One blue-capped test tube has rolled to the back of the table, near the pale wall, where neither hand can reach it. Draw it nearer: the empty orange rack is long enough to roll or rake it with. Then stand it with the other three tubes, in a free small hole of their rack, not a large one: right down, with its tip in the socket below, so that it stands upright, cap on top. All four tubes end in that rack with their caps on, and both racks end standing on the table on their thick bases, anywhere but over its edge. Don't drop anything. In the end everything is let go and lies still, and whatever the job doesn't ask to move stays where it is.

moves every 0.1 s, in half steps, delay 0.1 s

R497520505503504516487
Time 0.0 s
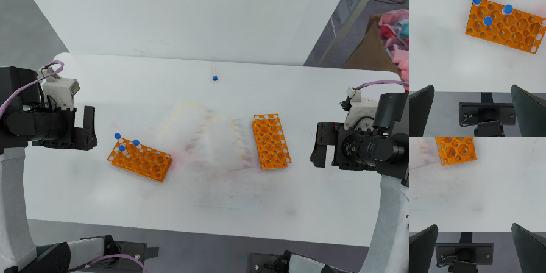C565 R579638298497586551600505498087 L418637314505587548600500490087

R493540509505508532487
R488550512509512543479
R477544510513512551486
R471536509515512552483
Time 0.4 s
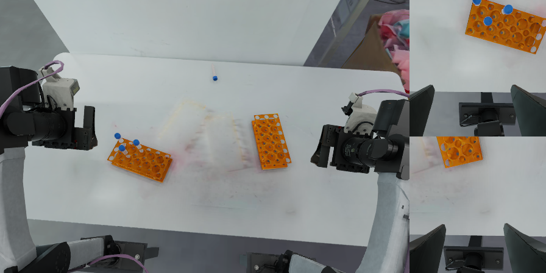C565 R581648299488585551598518492065 L418637314505587548600500490087

R469534511517512554491
R468534514518512556489
R468534514516512556494
R466532514516512556494
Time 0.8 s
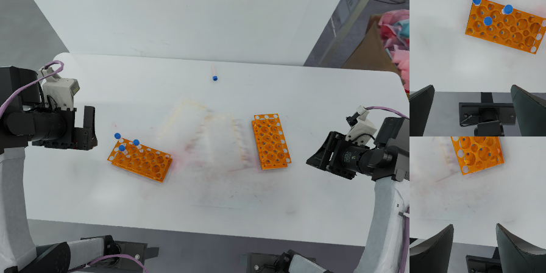C565 R579658301472578556589542485048 L418637314505587548600500490087

R468530516516512556500
R470528513518512558500
R470526513518512558500
R470526513516512558500
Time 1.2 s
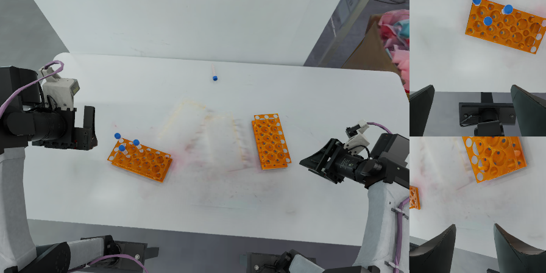C565 R576668304459565564574565481044 L418637314505587548600500490087

R470526513514512558500
R474528513513512561500
R476534512509512563500
R475536510507512564500
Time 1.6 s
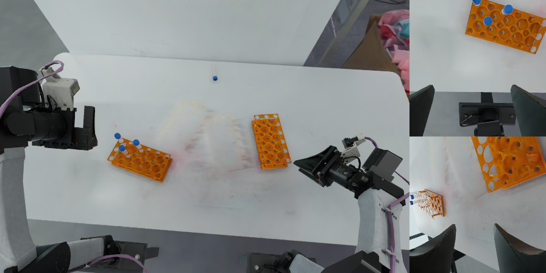C565 R574676307450548572555582483044 L418637314505587548600500490087

R475534508507512564500
R475528506505510562500
R476522502500508561500
R480514499497506555500
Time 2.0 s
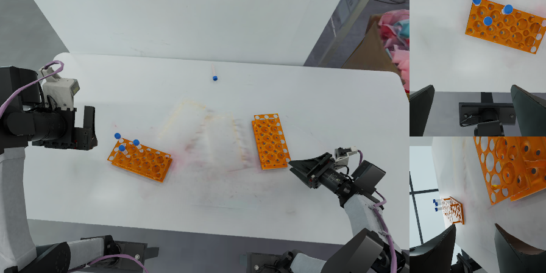C565 R572685310446530579533593487044 L418637314505588548600500490087

R485502495495504541500
R487500494494504538500
R491500497499502529500
R491506497497502529500
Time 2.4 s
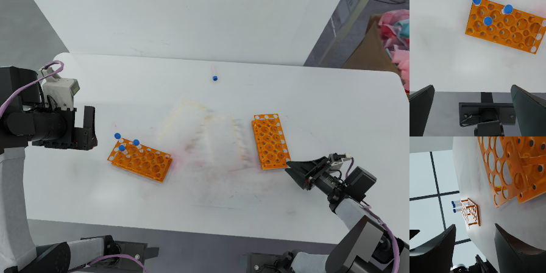C565 R570688311445520581517598487044 L418637314505588548600500490087

R491508497497502529500
R493508497497502527500
R491510495495502529500
R493506495494500525500
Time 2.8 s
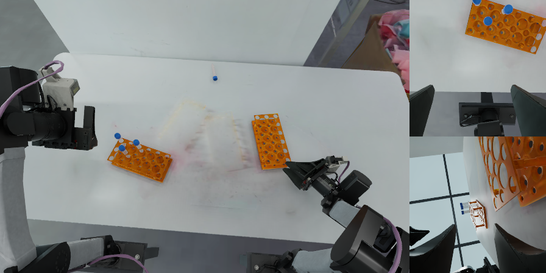C565 R570690312446514583509599489044 L418637314505588548600500490087

R493502495492500522500
R495496495495498515500
R497494496499498508500
R497494496501496506500
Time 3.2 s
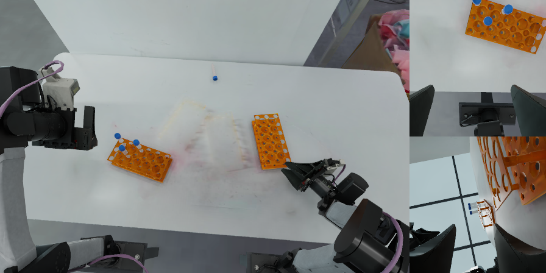C565 R569691311446512583500599486044 L418637314505588548600500490087

R497496496
R499496496
hold
hold
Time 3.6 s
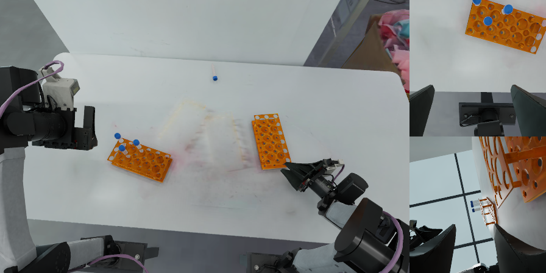C565 R569691311444510582498599486044 L418637314505588548600500490087

hold
hold
hold
R501522504
R501544508
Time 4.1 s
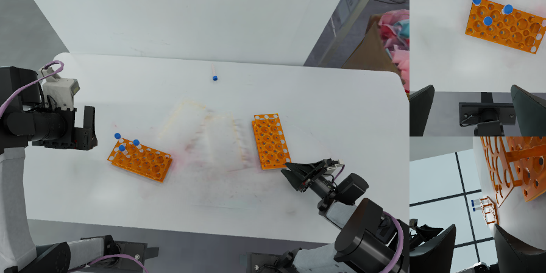C565 R569691311444510582498599487044 L418637314505588548600500490087

R495554515498502500500
R486550523
R479534534492502503500
R475524543491502506500
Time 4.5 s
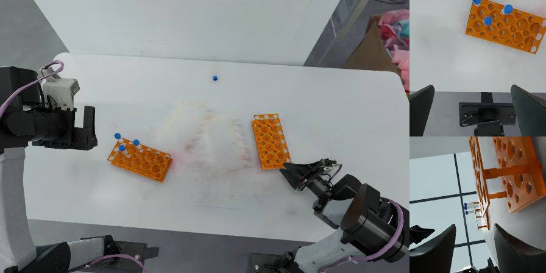C565 R569698313444508582500600491044 L418637314505588548600500490087

R481512552494504501500
R486508561496506501500
R494504548498508498500
R500504533496508501500
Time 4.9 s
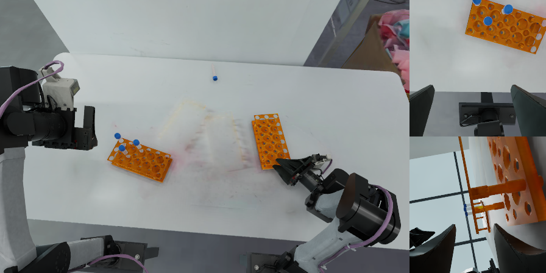C565 R565700319442509581499599488044 L418637314505588548600500490087

R506500521498506498460
R503500520500504498460
R503500518499504496477
R503500516500504498494
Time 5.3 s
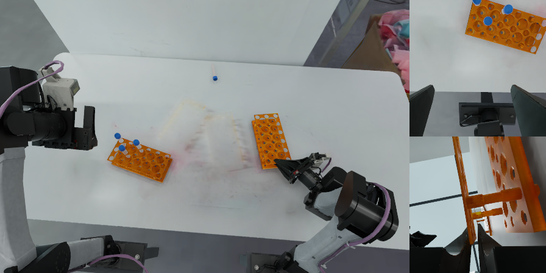C565 R565700320443509582498599488007 L418637314505588548600500490087

R502502512500504498494
R501502508498504498494
R502474512
R501444518
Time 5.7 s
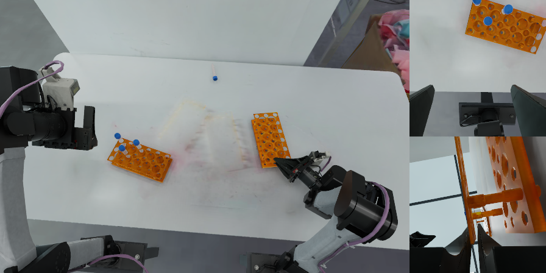C565 R564700321443509582498599488006 L418637314505588548600500490087

R490414536506500499494
R479396552514496498494
R466410563514492500495
R458432564511492502500
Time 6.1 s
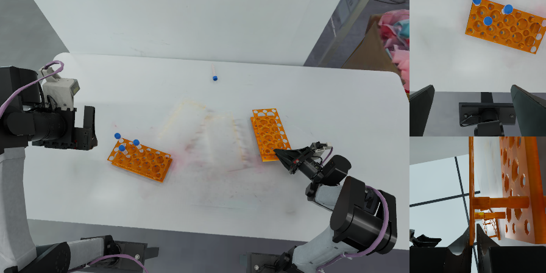C565 R562690328443510582499599487004 L418637314505588548600500490087

R457442566513490502500
R457458568511492502500
R457476570508494501497
R455488571506494501497
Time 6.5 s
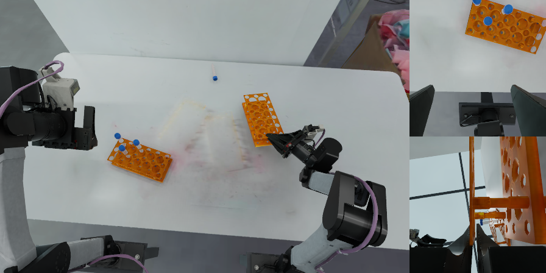C565 R554683339439506579499600492004 L418637314505588548600500490087

R456488573508496501497
R456488575510496500497
R459488570510496500497
R474488549510498500497
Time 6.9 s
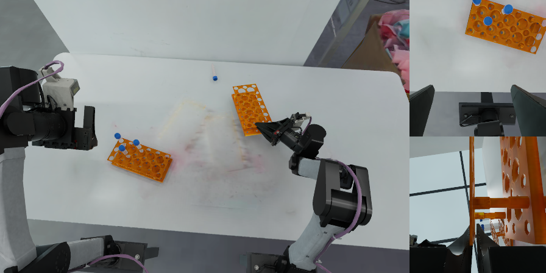C565 R546684351436505577498600493004 L418637314505588548600500490087

R479486540508498501497
R482486538508498501497
R480484538508496501497
R481488530508496501497
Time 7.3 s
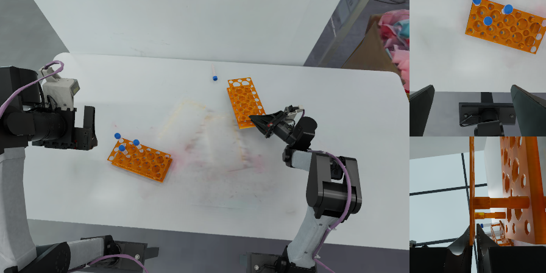C565 R542684359436503577498600495004 L418637314505588548600500490087

R486490523506496499497
R489490518506498499497
R491488518506498499497
R491488518506496499497
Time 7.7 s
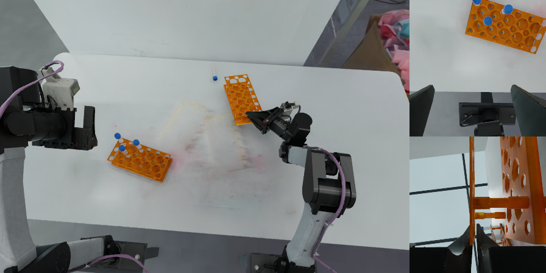C565 R539685362436502576498600495004 L418637314505588548600500490087

R489488518506496499497
R489488516506496499497
R492488510506496499497
R495490505506496499497
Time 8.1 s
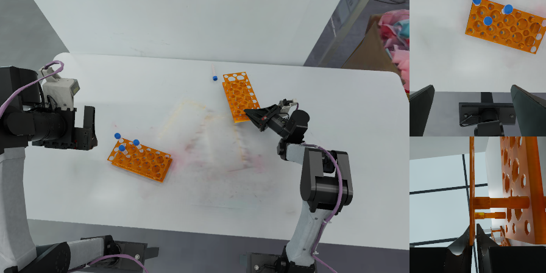C565 R538685365435502576498600496004 L418637314505588548600500490087

R498490502506496499497
R500490502
R500488502506498499497
R500486502506498501497
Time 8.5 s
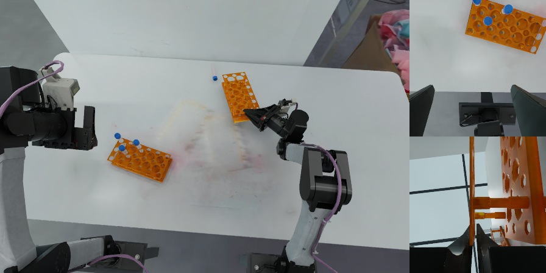C565 R537685365435502576498600496004 L418637314505588548600500490087

R500488502
R500490500
R500494500
hold
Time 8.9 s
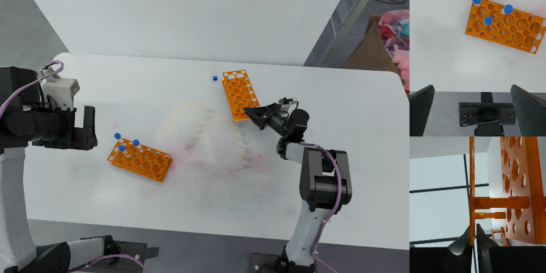C565 R537684366435501576498600498004 L418637314505588548600500490087

hold
hold
hold
hold
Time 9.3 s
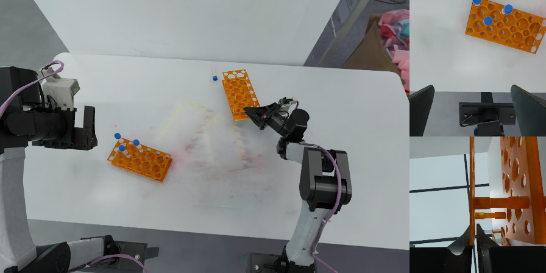C565 R537683366435500576498600498004 L418637314505588548600500490087

R479500522
R461502543
R462502537
R457508542498504500497
R457508554498510500497
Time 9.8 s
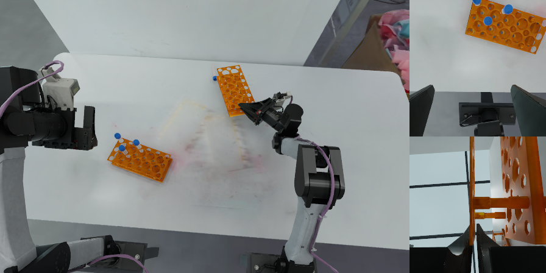C565 R532683370433499574498600500004 L418637314505588548600500490087

R455508567498512500497
R449508568496512501497
R449508572498512500497
R455506571498512500497
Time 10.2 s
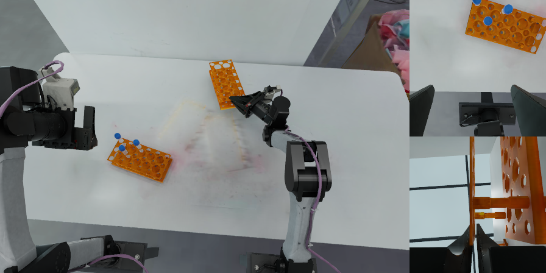C565 R523684380434498575498600500004 L418637314505588548600500490087

R455506571498514500497
R453506571498514500497
R453504569500512500497
R451508569500512500497
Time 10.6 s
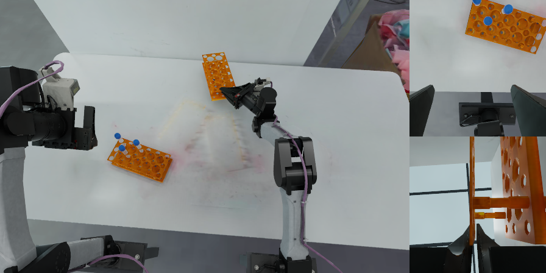C565 R515684391436498577498600501004 L418637314505588548600500490087

R451510569498512500497
R458510562498512500497
R476532539498510500497
R492550522500510500497
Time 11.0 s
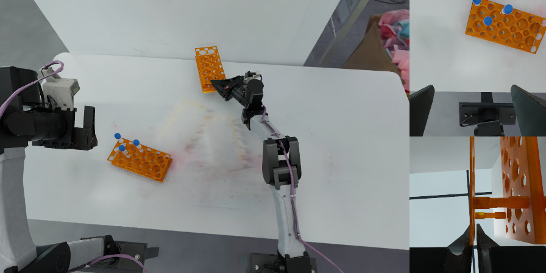C565 R506686401437498578497600501004 L418637314505588548600500490087

R502568514498508500497
R506576511498508498497
R504550510498506498497
R503520508498506500497
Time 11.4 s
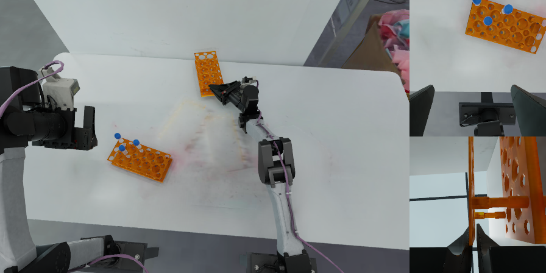C565 R505695402438497578497600502004 L418637314505588548600500490087

R529520491496506499497
R554520474496506499497
R549520475493506497497
R566514472489506498497
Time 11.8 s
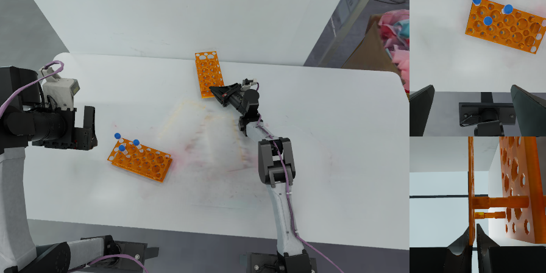C565 R507696400438494578497600505004 L418637314505588548600500490087

R581516464489504498497
R569516464489502498497
R570514459489502498497
R569514452489500498497
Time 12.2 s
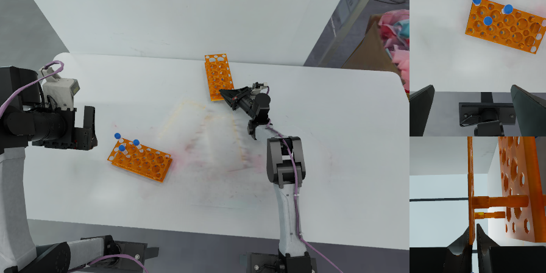C565 R517696396440494580497600505004 L418637314505588548600500490087

R555514456489498498497
R561514453489498498497
R566516446491498497497
R554514450489498498497
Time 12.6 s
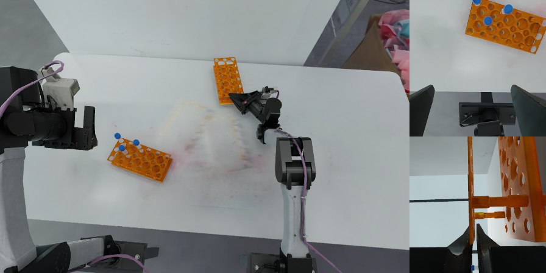C565 R527696391441494581497600505004 L418637314505588548600500490087

R560514449489498498497
R561514445491496497497
R552514448491496497497
R532496464491496497497
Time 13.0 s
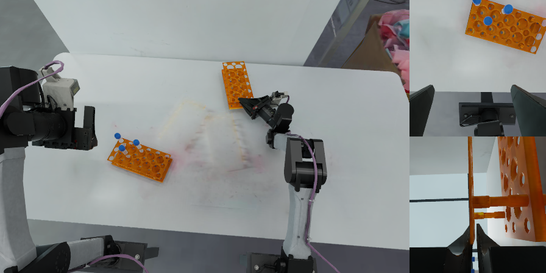C565 R537696385441495581497600504004 L418637314505588548600500490087

R512476474491498497497
R501456480493498497497
R499442480495498497497
R497430482
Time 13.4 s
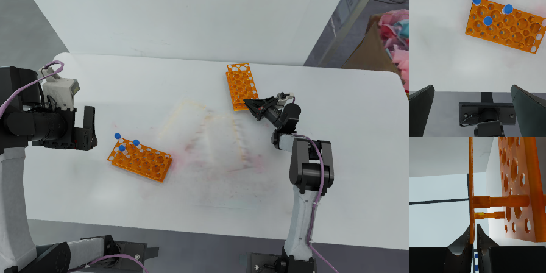C565 R540694383441498581496600500004 L418637314505588548600500490087

R500416486
R502426487506498497497
R502444487508500497497
R500466488505500495497
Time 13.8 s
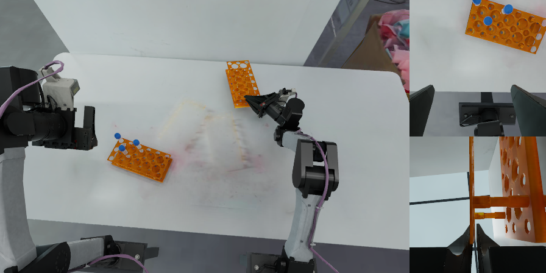C565 R540687383441499580496600498004 L418637314505588548600500490087

R500474490
R502474489
R502474489
R503474491
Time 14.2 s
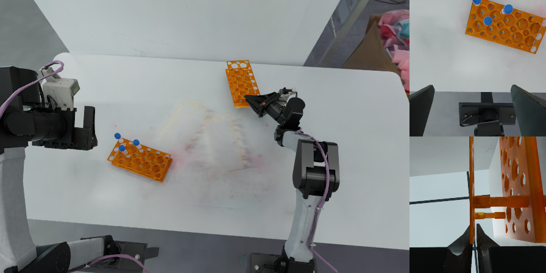C565 R540686382440499580497600498004 L418637314505588548600500490087

R501482496
R502494498
R500506498
R500508498
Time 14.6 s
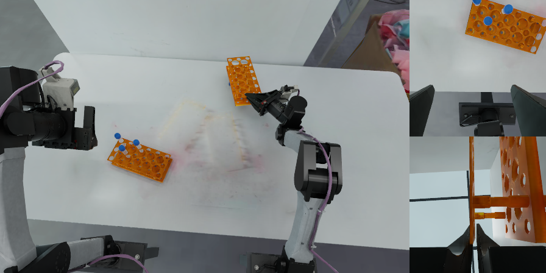C565 R540682381440498580498600501004 L418637314505588548600500490087

R500504500
hold
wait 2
R491504530500494500497
R480508558498490500497
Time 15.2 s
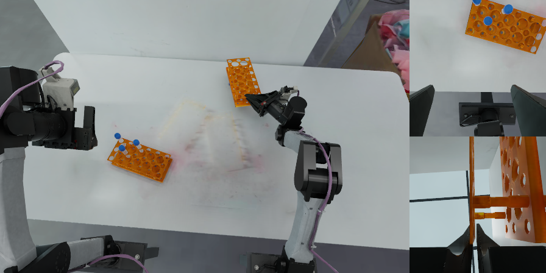C565 R540683381440500580498600499004 L418637314505588548600500490087

R480506562504490499497
R472528564502486500497
R461546568496482501497
R456552577496480501497
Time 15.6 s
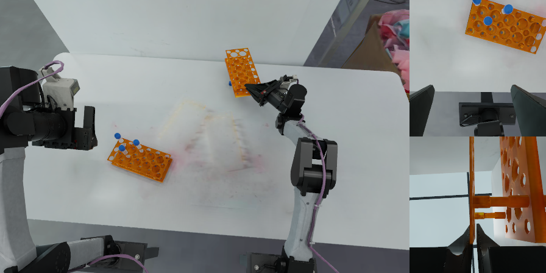C565 R539680392438498578499600501004 L418637314505588548600500490087

R463568553498484500497
R473582529502488500497
R481600509498492500497
R487608504498494500497
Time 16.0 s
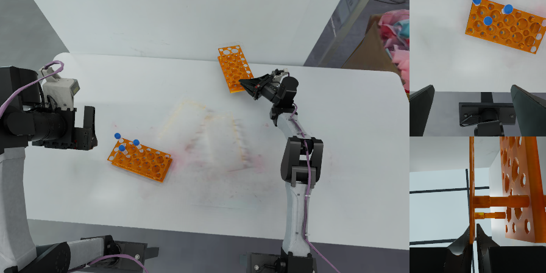C565 R535686401433499574498600500004 L418637314505588548600500490087

R488584500
R488554500
R502530477
R516532455
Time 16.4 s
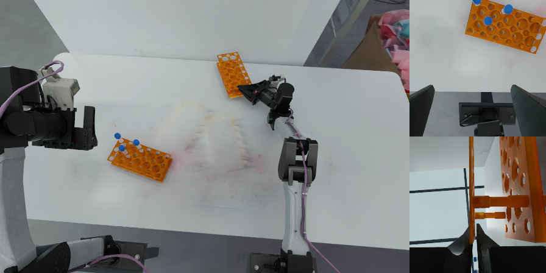C565 R535694401433498574498600501004 L418637314505588548600500490087

R529536432494496499497
R539526422490494500497
R549528420492496499497
R553528420494496501497
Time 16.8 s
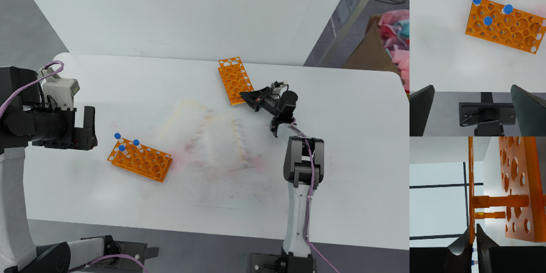C565 R538695391432498573499600502004 L418637314505588548600500490087

R549530418492496501497
R542530416490494502497
R540528414490494502497
R538528412492492501497
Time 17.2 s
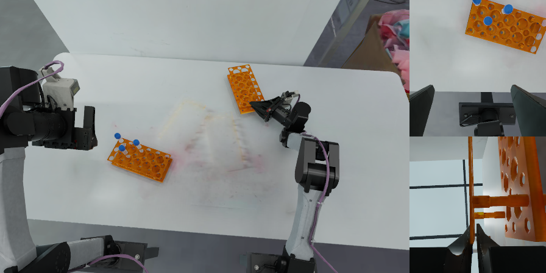C565 R547695379433498574499600502004 L418637314505588548600500490087

R540528412492492501497
R540528412492492501497
R526504439492494501497
R512480463492496503497
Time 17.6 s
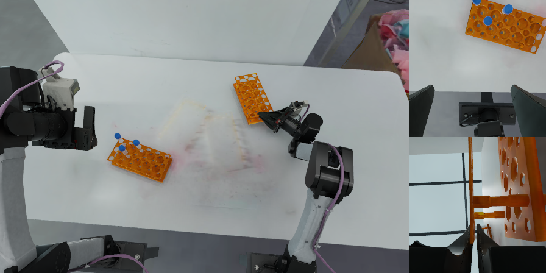C565 R554695367432499573500600502004 L418637314505588548600500490087

R501458484494496503497
R496438490
R499422494
R499416494
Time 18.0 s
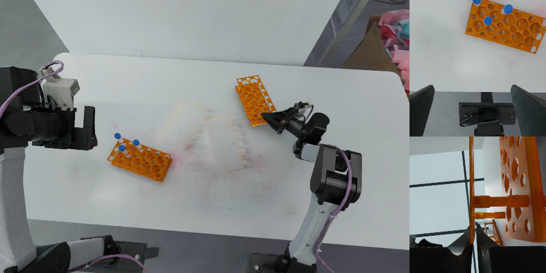C565 R555689364432501573498600497004 L418637314505588548600500490087

R499446496
R499476496
hold
hold
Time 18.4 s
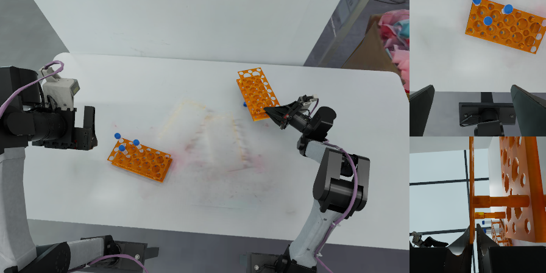C565 R555680363432500573499600500004 L418637314505588548600500490087

hold
R484510523500498500497
R470516548500500502497
R476516549
R462532561498504502497
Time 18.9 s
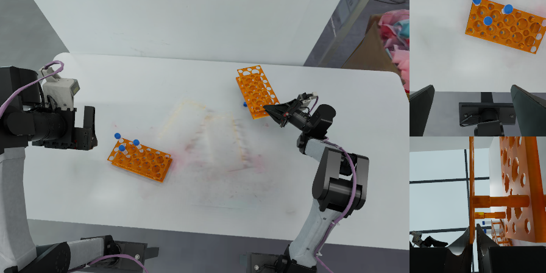C565 R554678366431499572499600502004 L418637314505588548600500490087

R460542572496506503497
R458542584498510502497
R456544585497510505497
R456544587497512505497
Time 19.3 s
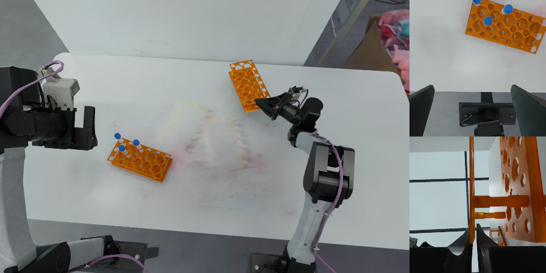C565 R547681375430497572500600504004 L418637314505588548600500490087

R459546582497512505497
R474562561496510503497
R485578541494508503497
R497592527494508503497
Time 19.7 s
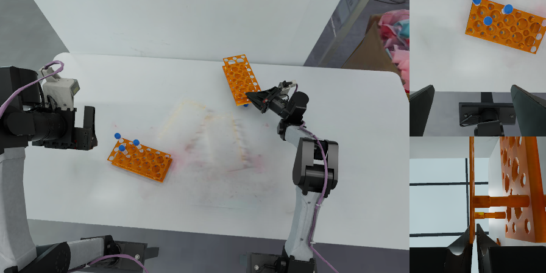C565 R541686384432496573499600504004 L418637314505588548600500490087

R499598520494508503497
R499572516496506503497
R496542515
R512528490498506502497
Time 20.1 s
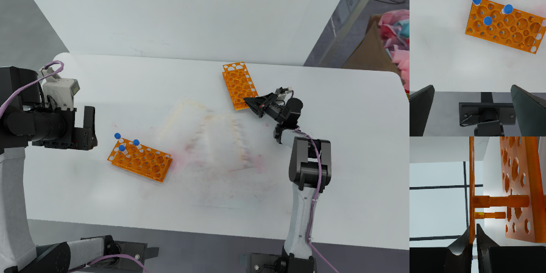C565 R541696386433497574499600503004 L418637314505588548600500490087

R527530467498508502497
R539536443492510503497
R551530432489512504497
R544530452489510504497
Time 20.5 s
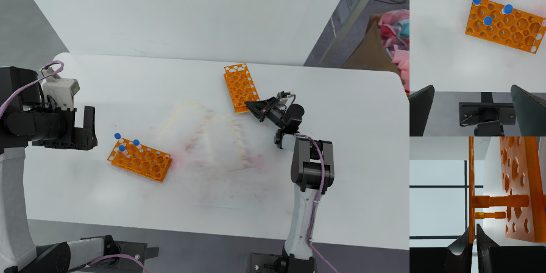C565 R543696380435495575499600507004 L418637314505588548600500490087

R542530450489510504497
R538532437490508502497
R528532449490506502497
R533532444490506502497
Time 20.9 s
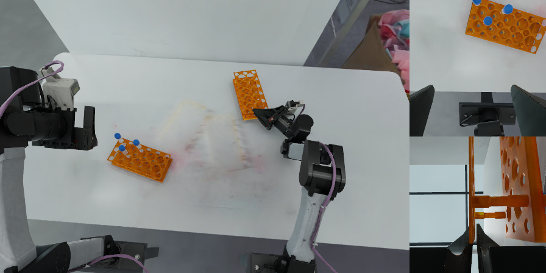C565 R550696372439495579499600506004 L418637314505588548600500490087

R535532433490506502497
R525532443490504502497
R524532439490504502497
R524532429490502502497
